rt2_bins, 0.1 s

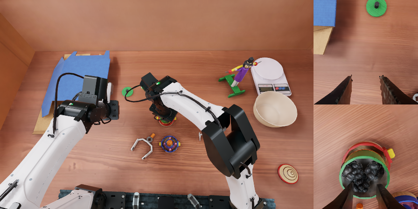R 334 9 67, 7 -4 -100, -49 -87 0, 28. L 318 219 162, 46 4 -89, 4 -100 -2, 33. Camera 49 6 752, 44 5 -90, 3 -100 -4

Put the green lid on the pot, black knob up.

0 128 128 137 128 127 128 180 146 126 120 128 138 129 164
